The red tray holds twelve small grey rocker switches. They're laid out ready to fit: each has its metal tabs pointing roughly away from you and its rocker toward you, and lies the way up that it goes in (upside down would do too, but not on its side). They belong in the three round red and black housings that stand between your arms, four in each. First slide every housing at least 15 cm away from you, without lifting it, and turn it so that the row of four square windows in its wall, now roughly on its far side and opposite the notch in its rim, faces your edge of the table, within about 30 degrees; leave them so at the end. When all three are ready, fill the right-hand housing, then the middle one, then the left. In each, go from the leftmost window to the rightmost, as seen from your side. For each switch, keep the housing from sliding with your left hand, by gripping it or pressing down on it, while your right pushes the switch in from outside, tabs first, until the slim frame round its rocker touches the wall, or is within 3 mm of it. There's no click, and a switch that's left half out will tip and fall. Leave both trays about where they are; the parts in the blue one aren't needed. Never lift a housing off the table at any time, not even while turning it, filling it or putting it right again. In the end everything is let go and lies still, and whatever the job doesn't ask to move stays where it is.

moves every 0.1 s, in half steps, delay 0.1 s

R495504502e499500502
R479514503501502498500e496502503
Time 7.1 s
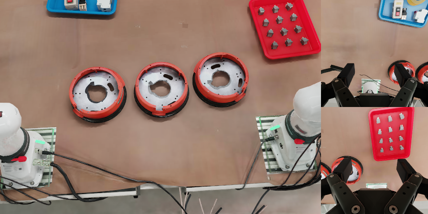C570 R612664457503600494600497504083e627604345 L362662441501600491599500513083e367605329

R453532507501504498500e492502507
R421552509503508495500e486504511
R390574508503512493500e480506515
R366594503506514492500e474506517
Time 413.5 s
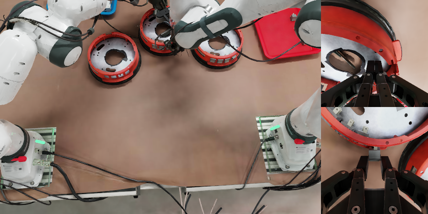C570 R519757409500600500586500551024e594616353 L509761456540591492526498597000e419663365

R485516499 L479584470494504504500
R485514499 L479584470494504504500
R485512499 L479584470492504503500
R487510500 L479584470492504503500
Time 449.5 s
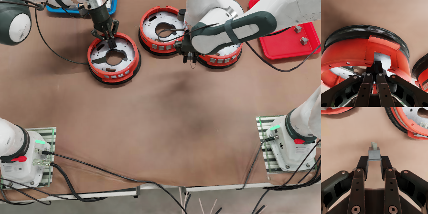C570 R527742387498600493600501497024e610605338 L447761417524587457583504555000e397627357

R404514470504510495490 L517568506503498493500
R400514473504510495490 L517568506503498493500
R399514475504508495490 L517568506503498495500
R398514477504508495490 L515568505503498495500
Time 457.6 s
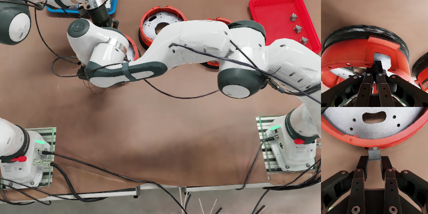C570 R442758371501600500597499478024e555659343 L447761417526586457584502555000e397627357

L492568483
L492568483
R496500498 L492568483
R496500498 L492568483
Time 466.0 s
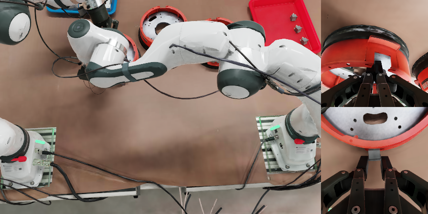C570 R442759371501600500598499479024e555659343 L447761417526586457583502555000e397627357

L492568483
L492568483
L492568483
L492568483
L492568483
R502500501 L492568483
R503500504 L492568483
R503500504 L492568483
R502500505 L492568483
R502500505 L492568483
R502500505 L492568483
R501498507 L492568483
R501498507 L492568483
R501498507 L492568483
R501500507 L492568483
R502500505 L492568483
R502500505 L492568483
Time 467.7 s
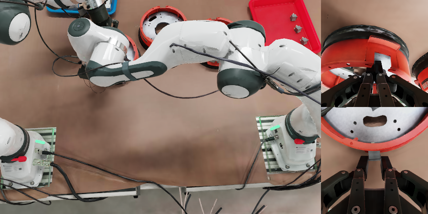C570 R442758372501600500598499479024e555659344 L447761417526586457583502555000e397627357

R500500504 L492568483
R500500504 L492568483
L492568483
R500502504 L492568483
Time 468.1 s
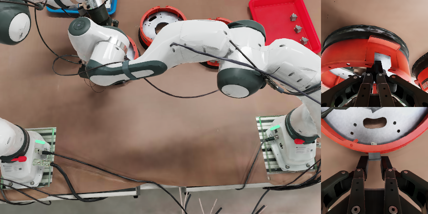C570 R442758373501600500598499479024e555659344 L447761417526586457583502555000e397627357

R500502504 L492568483
L492568483
L492568483
L492568483
L492568483
L492568483
L492568483
L492568483
L492568483
R501500503 L492568483
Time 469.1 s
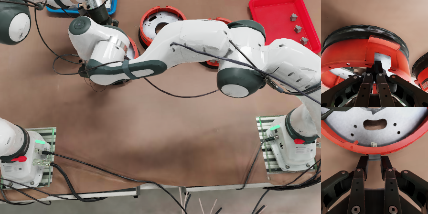C570 R442759374501600500598499479024e555659344 L447761417526586457583502555000e397627357

R502500505 L492568483
R501500507 L492568483
R503500508 L492568483
R501500507 L492568483
R502500505 L492568483
R502500505 L492568483
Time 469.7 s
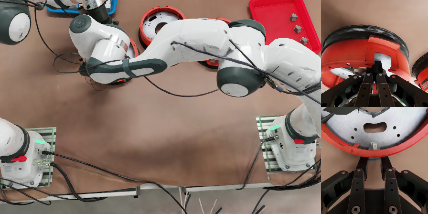C570 R442759375501600500598499479024e555659345 L447761417526586457583502555000e397627357

R502500505 L492568483
R501500507 L492568483
R501500507 L492568483
R502500505 L492568483
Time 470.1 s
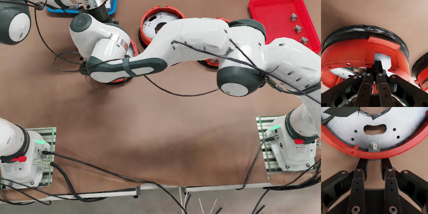C570 R443759376501600500598499479024e555659345 L447761417526586457583502555000e397627357

R502500505 L492568483
R502500505 L492568483
R502500505 L492568483
R502500505 L492568483
R502500505 L492568483
R502500505 L492568483
R502500505 L492568483
R502500505 L492568483
R502500505 L492568483
R502500505 L492568483
R502500505 L492568483
R502500505 L492568483
R502500505 L492568483
R500500500 L492568483
L492568483
L492568483
L492568483
R500502500 L492568483
R500504500 L492568483
R500504500 L492568483
R500504500 L492568483
R500504500502500501514 L492568483
R498504499502500501507 L492568483
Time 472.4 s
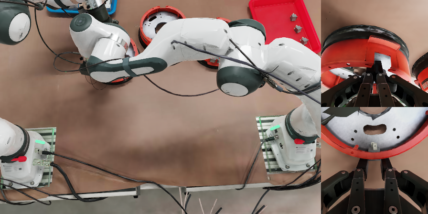C570 R443759376501600499598499479024e555660345 L447761417526586457583502555000e397627357

R500504500502500501518 L492568483
R499504497502500501512 L492568483
R500504496502500501508 L492568483
R498502495 L492568483
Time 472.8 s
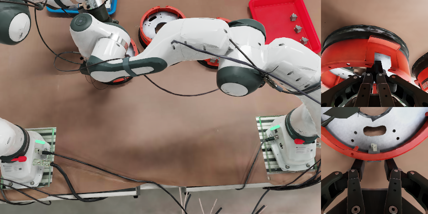C570 R443759376501600500598499479042e555660345 L447761417526586457583502555000e397627357

R499502493 L492568483
R499502493 L492568483
R499500493 L492568483
R499498493 L492568483
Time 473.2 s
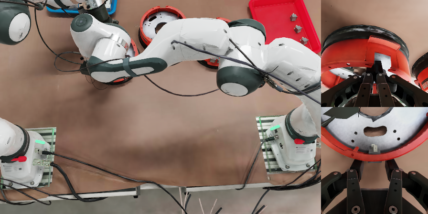C570 R443760376500600500598500479042e555660345 L447761417526586457583502555000e397627357

R499496493 L492568483
R499496493 L492568483
R500496496 L492568483
R501496489 L492568483
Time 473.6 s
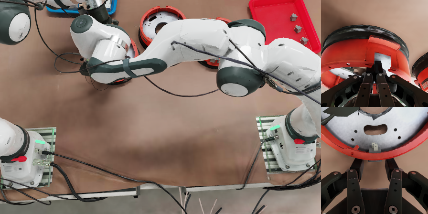C570 R442760375500600500598500480042e555660345 L447761417526586457583502555000e397627357

R500494482 L492568483
R498494475 L492568483
R499492469 L492568483
R502492477 L492568483
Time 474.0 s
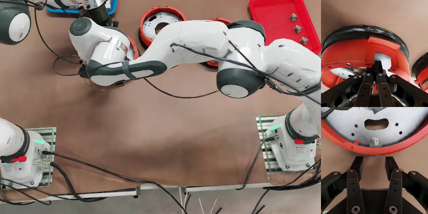C570 R441760372500600500598500480042e555659344 L447761417526586457583502555000e397627357

R504492486 L492568483
R506492496 L492568483
R507494503 L492568483
R506494505 L492568483
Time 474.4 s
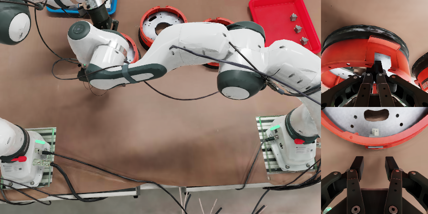C570 R441759370500600500598500480042e555659343 L447761417526586457583502555000e397627357

R505496503500502500460 L492568483
R505496503500502500460 L492568483
R504496502500502500460 L492568483
R504498502498502499475 L492568483
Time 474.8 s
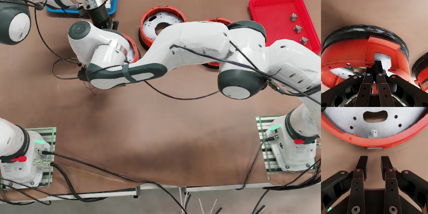C570 R442759370500600500598500479011e555658343 L447761417526586457583502555000e397627357

R502500501498500499490 L492568483
L492568483
L492568483
L492568483
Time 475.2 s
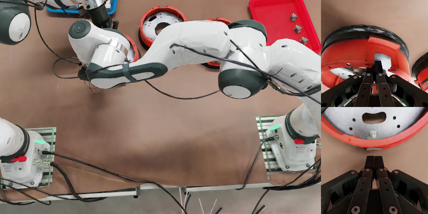C570 R442758371500600500598500479000e555657343 L447761417526586457583502555000e397627357

L492568483
L492568483
L492568483
L492568483
R500500504 L492568483
R501500512 L492568483
R500500518 L492568483
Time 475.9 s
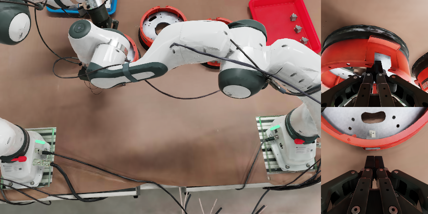C570 R442759371501600500598499479000e555657343 L447761417526586457583502555000e397627357

R501500521 L492568483
R499500515 L492568483
R499500513 L492568483
R497500512 L492568483
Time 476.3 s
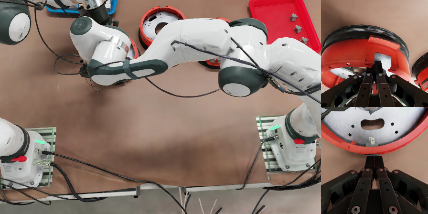C570 R443759374501600500598499478000e555657344 L447761417526586457583502555000e397627357

R496500509 L492568483
R496500509 L492568483
R496500509 L492568483
R496500509 L492568483
R496500509 L492568483
R496500509 L492568483
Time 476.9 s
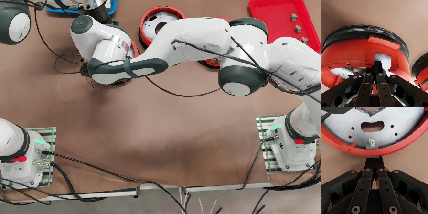C570 R443758374501600500598499479000e556657345 L447761417526586457583502555000e397627357

R494500508 L492568483
R495502506 L492568483
R495504506 L492568483
R496506505 L492568483
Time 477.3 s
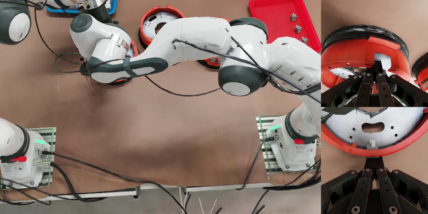C570 R443758375501600500598499480000e556658345 L447761417526586457583502555000e397627357

R496506505 L492568483
R496506503 L492568483
R498506504 L492568483
R498506504 L492568483
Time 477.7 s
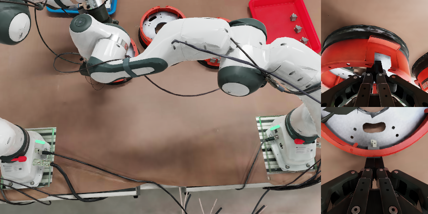C570 R443758375501600500598499480000e555658345 L447761417526586457583502555000e397627357

R497502492 L492568483
R496500480 L492568483
R494482471 L492568483
R493464463 L492568483
R500440458500502500514 L492568483
R509420458500502500508 L492568483
R528406460500502500524 L492568483
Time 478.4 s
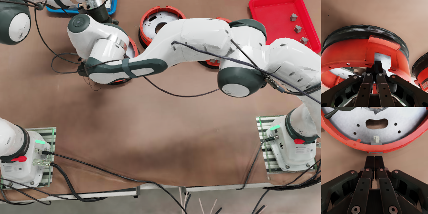C570 R441754373499600500598500481013e556657344 L447761417526586457583502555000e397627357

R543398465501504498512 L492568483
R558402465499504497529 L492568483
R565408464500504496517 L492568483
R559436468498506495513 L492568483
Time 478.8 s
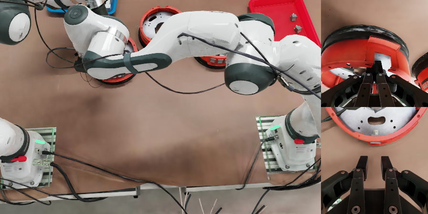C570 R443741371498600500598502482037e559649343 L447761417526586457583502555000e397627357

R549462470498506495500 L492568483
R537482473500506496500 L492568483
R530494474499506497500 L492568483
R524496476 L492568483
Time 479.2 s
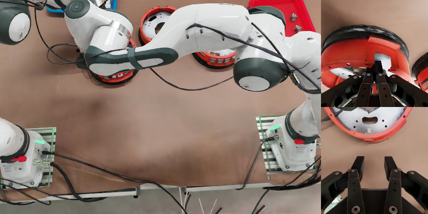C570 R446736370500600500598500481039e562642342 L447761417526586457583502555000e397627357

R521496479 L492568483
R519500483 L492568483
R517508488 L492568483
R512516493 L492568483
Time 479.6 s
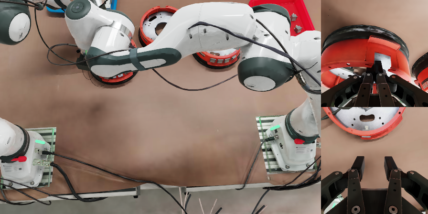C570 R448733368499600501598501479039e563640341 L447761417526586457583502555000e397627357

R506518496 L492568483
R500514500 L492568483
R496506500 L492568483
R494500499 L492568483
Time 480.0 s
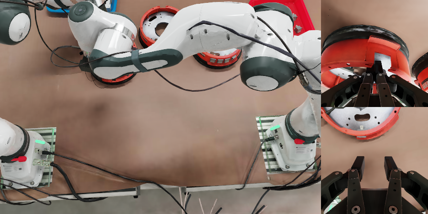C570 R450736368500600500598500479039e564638340 L447761417526586457583502555000e397627357

R492500498 L492568483
R493500501 L492568483
R493500501 L492568483
R493500501 L492568483
R493500501 L492568483
R494500499 L492568483
R496502500 L492568483
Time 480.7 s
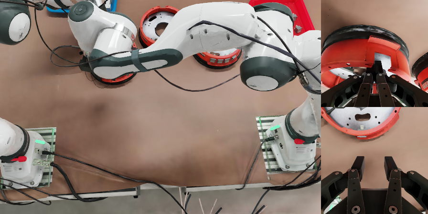C570 R449735368500600500598500478039e564639340 L447761417526586457583502555000e397627357

R496504498 L492568483
R498504499 L492568483
R498504499 L492568483
L492568483
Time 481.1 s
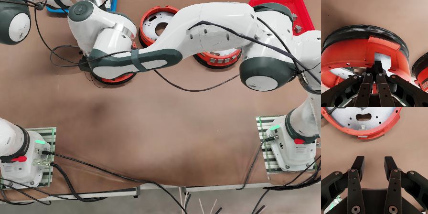C570 R449736368500600500598500479039e563639340 L447761417526586457583502555000e397627357

L492568483
L492568483
L492568483
R504498500 L492568483
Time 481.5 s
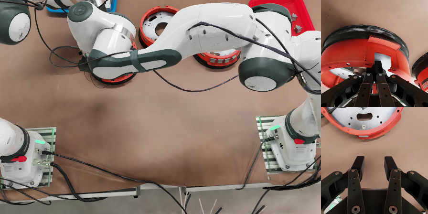C570 R448736368500600500598500479039e563639340 L447761417526586457583502555000e397627357

R504498500 L492568483
R504498500 L492568483
L492568483
L492568483
L492568483
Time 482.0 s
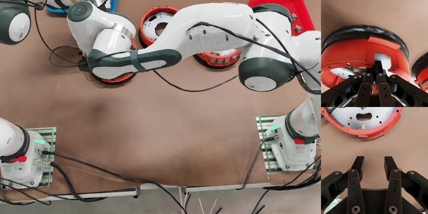C570 R449736368500600500598500479039e563639341 L447761417526586457583502555000e397627357

R504500506e501498503 L492568483
R511500523501498498500e506496507 L492568483
R525502551501496498500e510492516 L492568483
R541504586504494497500e518486524 L492568483
R563506620505492498500e525478532 L492568483
R587510649506488496500e535468539 L492568483
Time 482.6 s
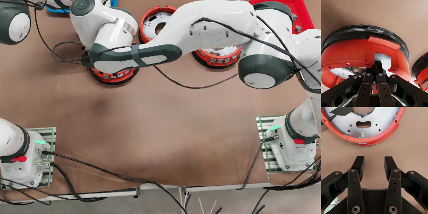C570 R452736377501600501598499482039e564639344 L447761417526586457583502555000e397627357

R611510667507486494500e545458541 L492568483
R636508681507486494500e557450544 L492568483
R660506690507484494500e567440545 L492568483
R687504694507482494500e577434543 L492568483
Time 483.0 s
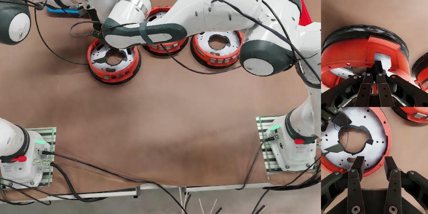C570 R472739409505600503599495491039e570636353 L447761417526586457583502555000e397627357

R714504693505482494500e585430540 L492568483
R663500627506486496500e568440521 L492568483
R680502620504486495500e572440516 L492568483
R704504616503482493500e577440514 L492568483
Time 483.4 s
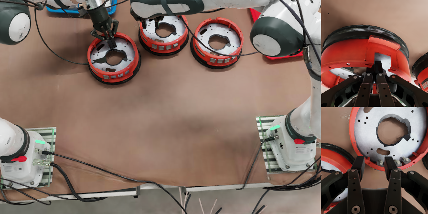C570 R495741433508600504600492497039e579631360 L447761417526586457583502555000e397627357

R753506630502480492500e590436516 L492568483
R701504594503486495500e575446509 L492568483
R724504588503486495500e583444506 L492568483
R743504570500482496500e590442500 L492568483
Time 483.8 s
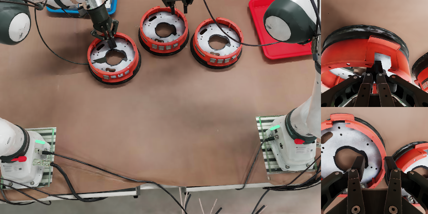C570 R527743453511599503599488505039e588626364 L447761417526586457583502555000e397627357

R786506564498478495500e599438496 L492568483
R723502538500484496500e581448492 L492568483
R736502520497484496500e586448485 L492568483
R742504499497482496500e588448477 L492568483
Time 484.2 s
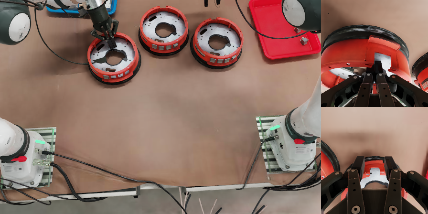C570 R565745464513599500598487513039e600621366 L447761417526586457583502555000e397627357

R773508483495478497500e595446472 L492568483
R709506479499482497500e577454472 L492568483
R713506461498482499500e581454465 L492568483
R707506440496480500500e579456458 L492568483
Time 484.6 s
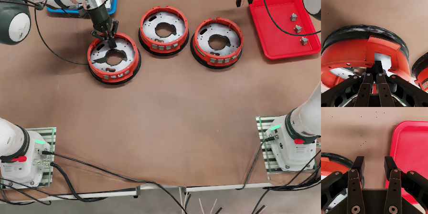C570 R600747464514599496597488521039e611616366 L447761417526586457583502555000e397627357

R723510419495478502500e583454451 L492568483
R732512401494480504500e587454446 L492568483
R716512387496480505500e584456438 L492568483
R688512378497480507500e577458435 L492568483
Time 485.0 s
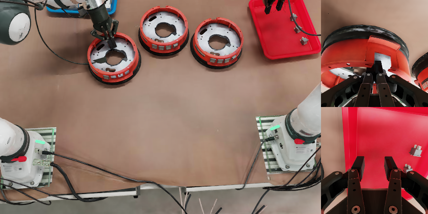C570 R635750454512599490595492530039e621613363 L447761417526586457583502555000e397627357

R653510377497480507500e568462430 L492568483
R622510381498482508500e558466432 L492568483
R598508389501482507500e551470433 L492568483
R577506401502484505500e541474437 L492568483
